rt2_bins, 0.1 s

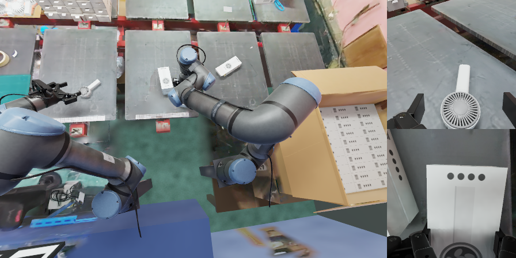R 535 -144 63, 0 0 -100, -29 -96 0, 62. L 620 456 100, 59 -59 -55, -71 -70 0, 88. Camera 79 3 986, 21 -15 -97, -22 -97 11

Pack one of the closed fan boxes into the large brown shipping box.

0 128 128 131 128 128 128 192 128 128 128 128 128 128 0
